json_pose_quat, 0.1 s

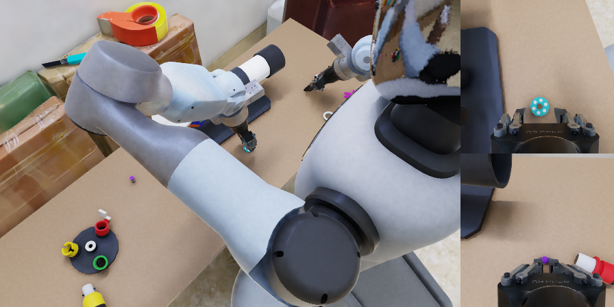R 371 -410 468, 50 2 -86, 3 -100 0, 11. L 357 -101 488, -6 -26 -96, -97 24 0, 48. Camera -15 357 1415, 36 -37 -86, -72 -70 0
{"right": {"position": [0.371, -0.410, 0.468], "rotation": [0.005, -0.965, -0.016, -0.261], "gripper": 0.011}, "left": {"position": [0.357, -0.101, 0.488], "rotation": [0.105, 0.612, -0.780, 0.082], "gripper": 0.048}}

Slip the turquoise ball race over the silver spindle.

{"right": {"rotation": [0.005, -0.965, -0.016, -0.260], "gripper": 0.000}, "left": {"position": [0.356, -0.103, 0.483], "rotation": [0.105, 0.611, -0.780, 0.082]}}
